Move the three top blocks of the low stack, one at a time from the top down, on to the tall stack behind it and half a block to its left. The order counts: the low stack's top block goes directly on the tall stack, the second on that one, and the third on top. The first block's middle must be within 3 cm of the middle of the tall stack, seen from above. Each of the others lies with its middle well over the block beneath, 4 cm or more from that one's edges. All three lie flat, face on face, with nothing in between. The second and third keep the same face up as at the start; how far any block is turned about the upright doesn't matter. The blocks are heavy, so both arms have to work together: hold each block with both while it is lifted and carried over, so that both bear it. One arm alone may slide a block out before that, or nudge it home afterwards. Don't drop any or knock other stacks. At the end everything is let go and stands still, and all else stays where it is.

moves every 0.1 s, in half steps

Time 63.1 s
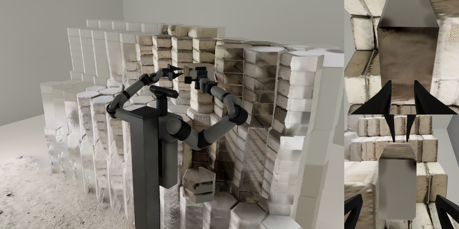C520 R540613735475500597500400500090e580632608 L521613767597498524502600500027e411663715

L515496505
L511492506
L505490506
L504490507
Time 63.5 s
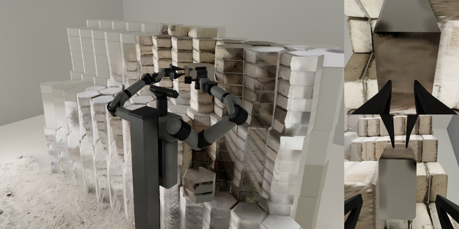C520 R540613735475500597500400500090e580632608 L524613767597499524501600501027e412661716

L505490509
L505488509
L507484508
L507484508
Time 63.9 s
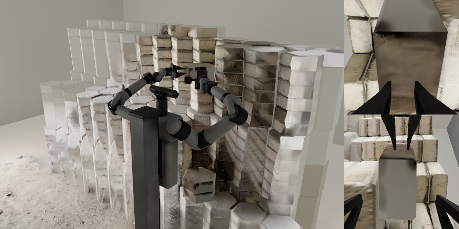C520 R540613735475500597500400501090e580632608 L526612768597499524500600501027e413659717

L507484508
L507488508
L509490508
L508490509
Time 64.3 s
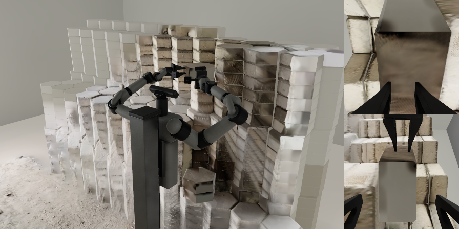C520 R539613736475500597500400500090e580632609 L526612768597500524500600501027e413657718

L509492511
L510494512
L513496512
L515496511
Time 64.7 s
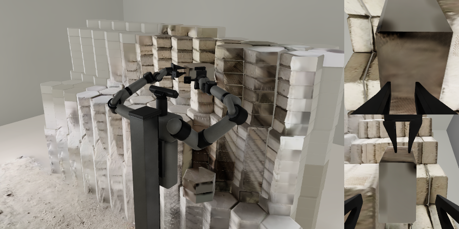C520 R539613736474500597500400500090e580632609 L526612769597499525501600501028e413657718

L522498513e511476509
L523500512
L533502514e516468513
L529506512
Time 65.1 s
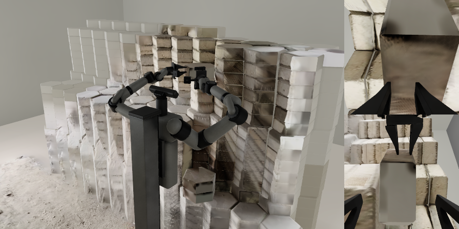C520 R538613736474500597500400500090e580632609 L527611771596497526503600501027e414655718

L524508504
L525508502
L534514500e513476510
L533510501
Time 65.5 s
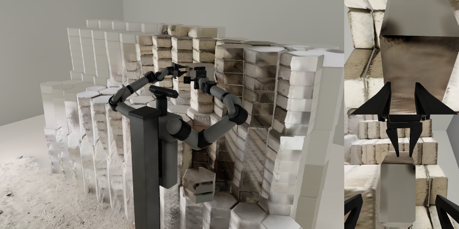C520 R538613736474500597500400500090e580632610 L528611772596496527504600500027e415653719

L533510496e512476508
L534512497
L547518497499502508500e517468511 B501500494
L544516497499502508500e517468512
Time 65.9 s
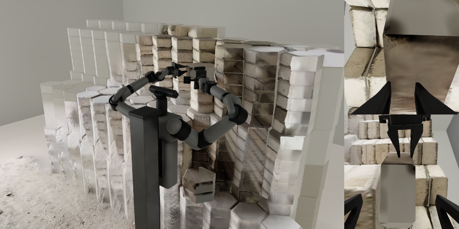C520 R538613736474500597500400500090e580632610 L529610773596495528505600501027e415653719

L540514495499502508500
L539522488498504510500e515476508 B501500495
L535518489499504508500
L538524486498506510500e512478508 B501500495
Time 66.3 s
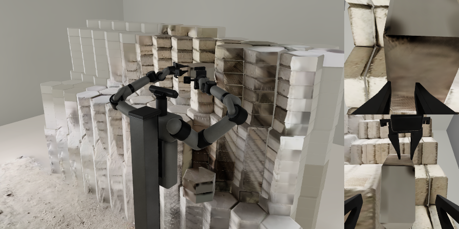C520 R538613736474500597500400500090e580632609 L530610774596495529505600501027e416651720

L532520486499504508500
L527520485499504508500
L500500500500500500500
hold
L500502497
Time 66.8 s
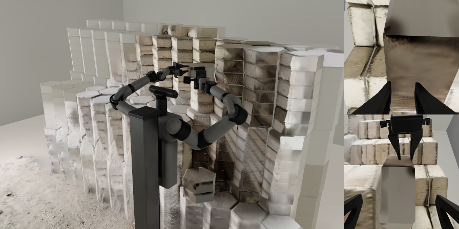C520 R538613736474500597500400500090e580632609 L530610774596495529505600501027e416651720

L502504496
L502504496
L500502494
L500502494
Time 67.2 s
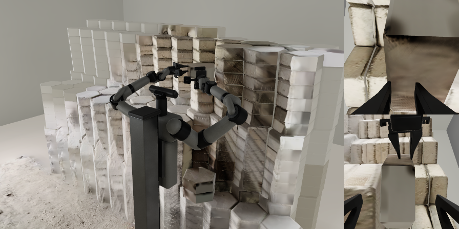C520 R539613736474500597500400500090e580632609 L530610774596494529506600501027e416652720

L499504493
L499504493
L501502492
L502502493
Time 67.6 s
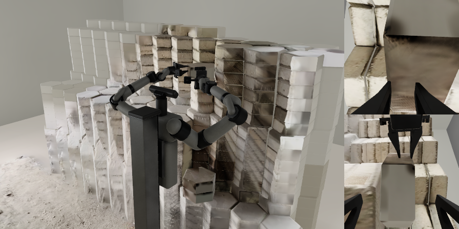C520 R539613735475500597500400500090e580632609 L530610774596494529506600501027e416652720

L504502492
L504502492
L504502492
L504502492
L504502492
L504502492
L504502492
L501510492
L498520491
L496526493
L496530495
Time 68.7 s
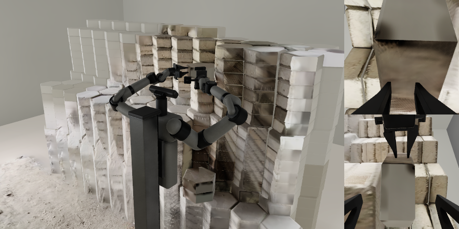C520 R539613735475500597500400500090e580632609 L530613773596495528505600501027e415654720

L497518497
L502512499
L504510499
L507510499
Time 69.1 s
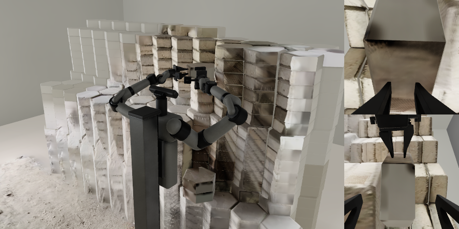C520 R539613735475500597500400500090e580632609 L530614773596494528506600501027e415655719

L509512498
L512516498
L515518493
L518522490
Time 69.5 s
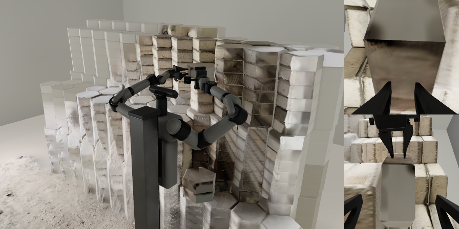C520 R539613735475500597500400500090e580632609 L530614773595492529508600502027e415655719

L519520489
L521520488498502507500
L524520485498502507500
L527520482498504507500
